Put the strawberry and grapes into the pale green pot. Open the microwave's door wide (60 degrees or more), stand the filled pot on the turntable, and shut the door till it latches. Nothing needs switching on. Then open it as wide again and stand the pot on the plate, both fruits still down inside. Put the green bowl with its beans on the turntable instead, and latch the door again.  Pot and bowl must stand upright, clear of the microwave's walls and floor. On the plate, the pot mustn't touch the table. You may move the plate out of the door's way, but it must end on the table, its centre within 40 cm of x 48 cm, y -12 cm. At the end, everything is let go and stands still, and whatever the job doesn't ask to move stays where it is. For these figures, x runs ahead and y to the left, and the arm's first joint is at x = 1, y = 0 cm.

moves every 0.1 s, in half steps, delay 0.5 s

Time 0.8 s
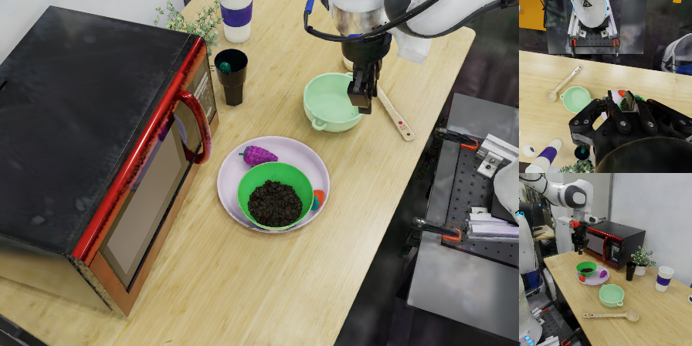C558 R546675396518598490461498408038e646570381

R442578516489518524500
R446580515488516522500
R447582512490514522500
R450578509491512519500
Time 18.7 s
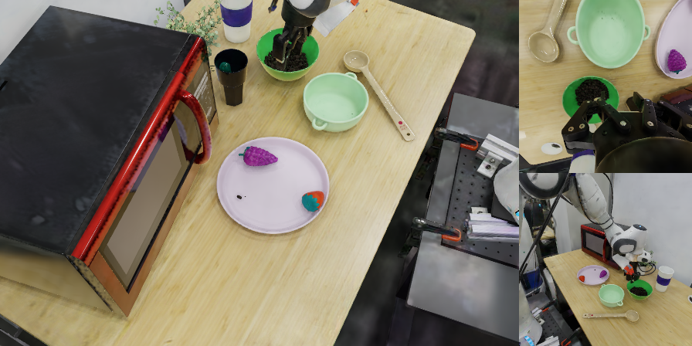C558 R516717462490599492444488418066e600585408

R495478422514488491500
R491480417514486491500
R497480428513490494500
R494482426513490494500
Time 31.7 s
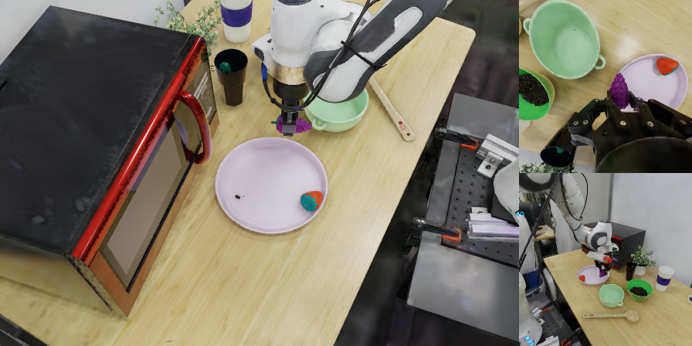C558 R519722424502600499490500400041e604580397

R567488548
R568490550
R574494557
R562492546
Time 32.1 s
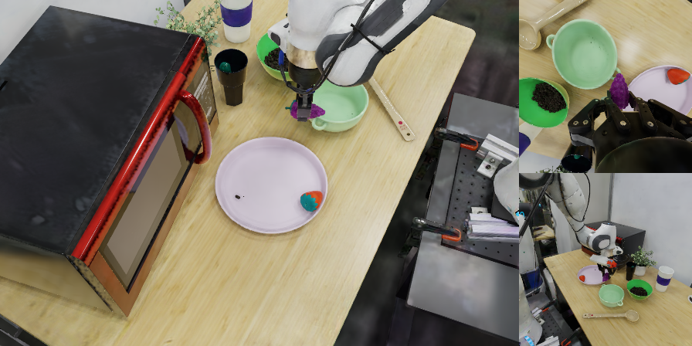C558 R526721432502600499490500400041e607579398

R562504546
R560516544
R554520538
R544538528
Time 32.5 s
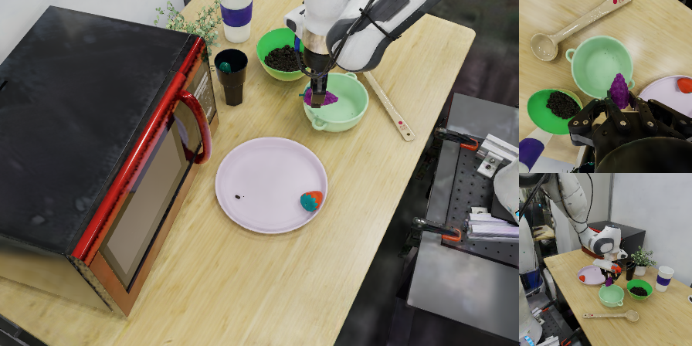C558 R535722443502600499490500400041e610578401

R530550516
R521558508
R514550504
R509544501
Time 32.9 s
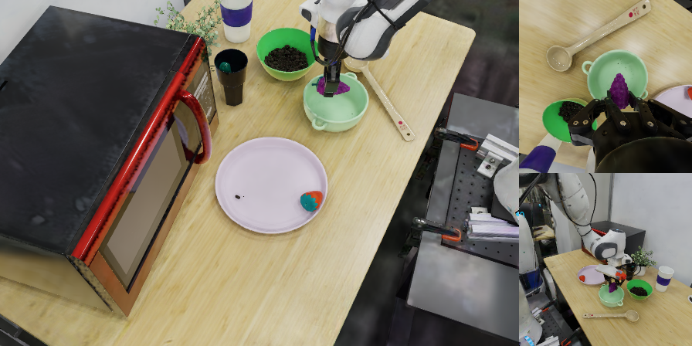C558 R543723451501600499490499400041e611578403

R506536500
R502528499
R502524499
R500522500
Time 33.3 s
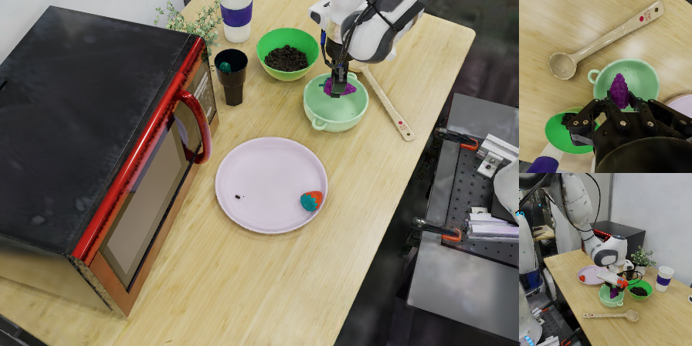C558 R546729453501600499490499400041e609579405

R498518501
R498518501
R498520501
R498516501
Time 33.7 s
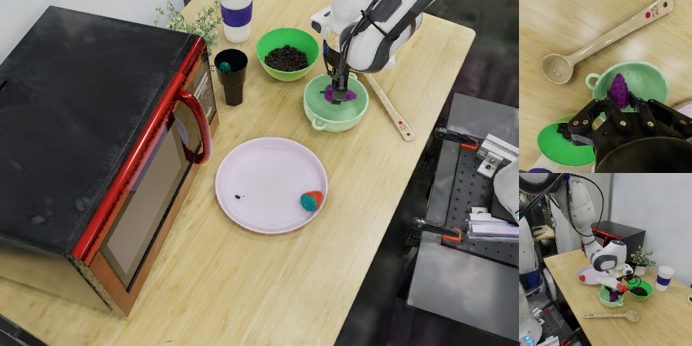C558 R547735453501600499490499400041e605582407

R498510501
R497506503
R497502503
hold
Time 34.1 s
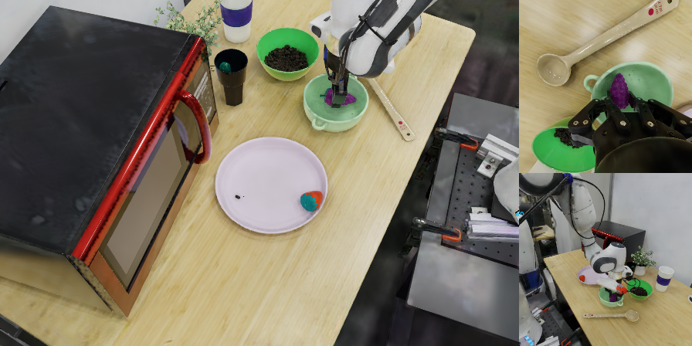C558 R547738453501600499490499400041e603583408

hold
hold
hold
hold
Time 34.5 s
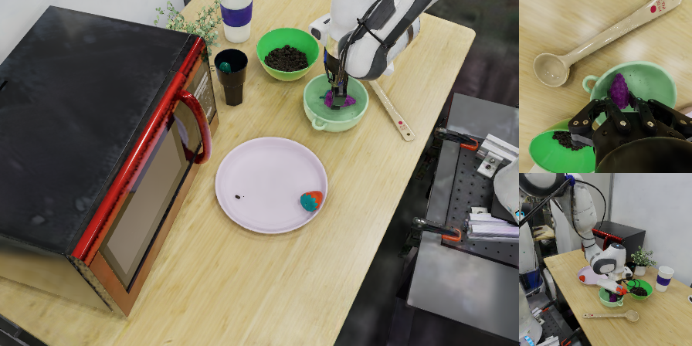C558 R547739453501600499490500400041e602584409

hold
hold
R501500498500500500514
R501500498500500500513
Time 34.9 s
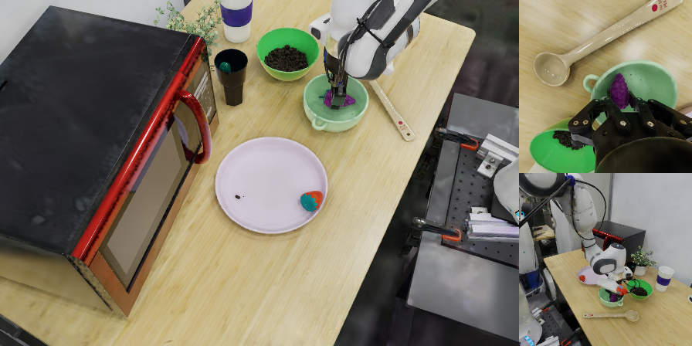C558 R547739454501600500491500400041e602584409

R501498498500500500513
R501496498500500500507
R502482499
R500466500
R499434496
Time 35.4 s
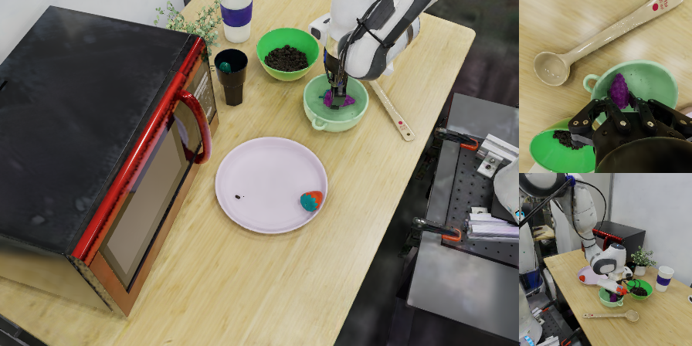C558 R547739454501600500491500400047e602584409

R500404492
R496384472495490497508
R495376451493484496508
R490396426490474495506
R484420409489468493500
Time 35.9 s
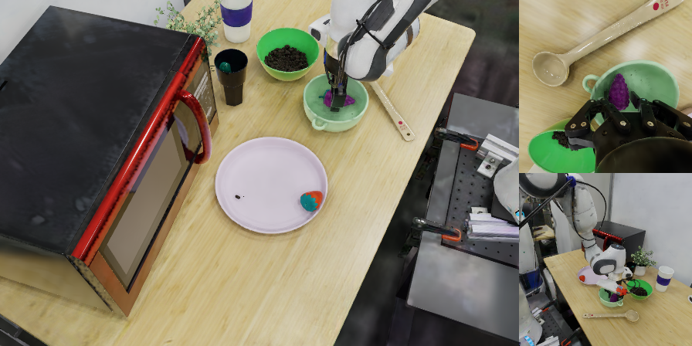C558 R547739454500600500491500400054e603584409

R488446412489470493500
R487462410489468491500
R487468410487466491500
R485470417487468491500
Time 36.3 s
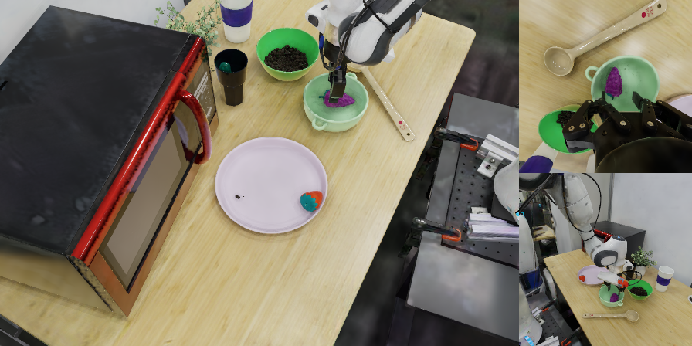C558 R543726450500600497497497400063e610579404

R480468414488468493500
R477468411488466493500
R480470416488468493500
R478472415487468491500
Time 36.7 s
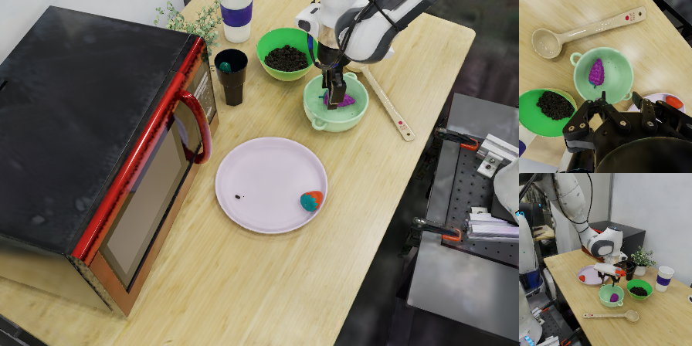C558 R540721437504600492514492401063e613576400

R477474413485466492500
R477476419487468491500
R475482418487468491500
R474486414487466491500
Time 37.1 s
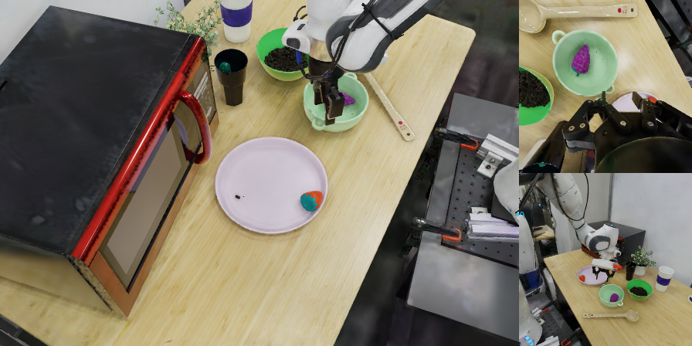C558 R535719424507599487530486406063e612576398

R475490420487468491500
R475494418486468490500
R476498422486470490500
R476498430489472491500
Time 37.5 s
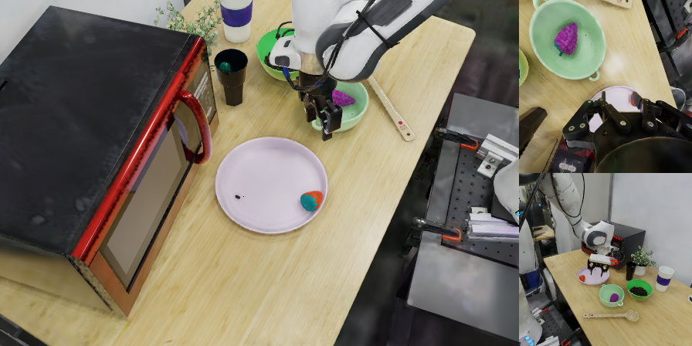C558 R531717412512598483545479413063e611577396

R483498451491480492500
R490502459494484494500
R496504468494486494500
R499504469496488493500
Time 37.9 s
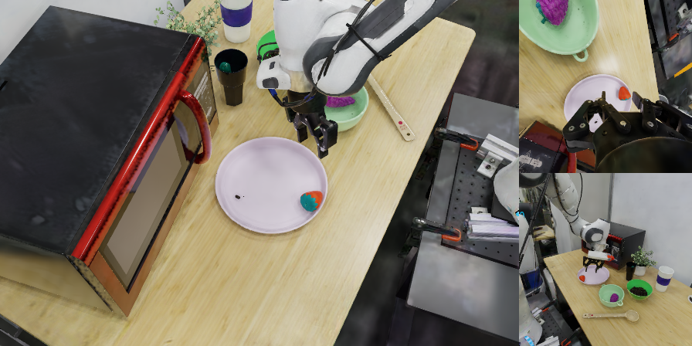C558 R527717399517596479558473423063e607578395

R499502471496490493500
R498500473498490492500
R500496481498492494500
R504496484498494494500
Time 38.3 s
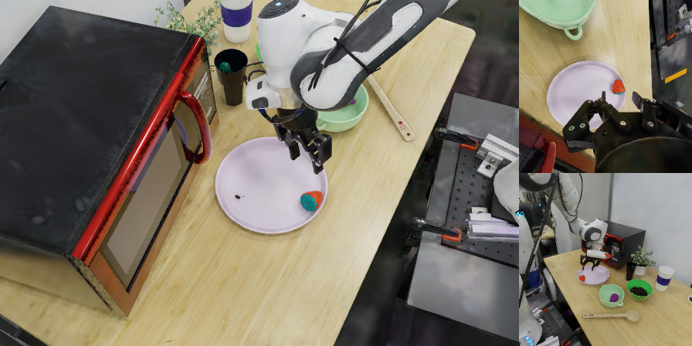C558 R525719392520595477565469430063e603580395

R507500489498496494500
R507502489500496494500
R505502490
R503498491
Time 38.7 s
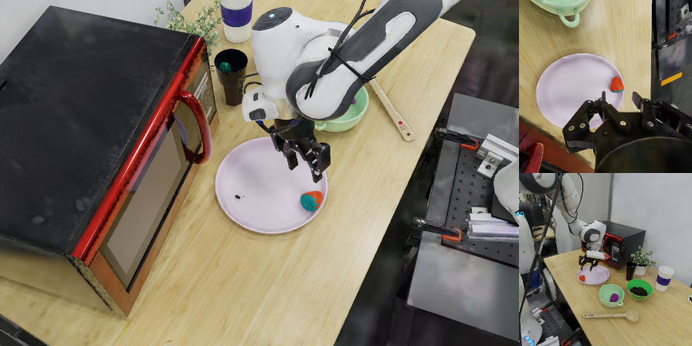C558 R524721388522595476568468434063e601582395

R503494495
R501490498
R502488499
R502488499
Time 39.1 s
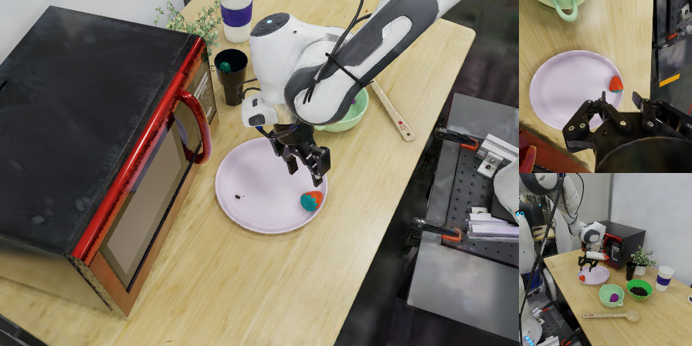C558 R524723387524594476568466435063e599582395

R502488499
R504490499
R504490501
R506492505
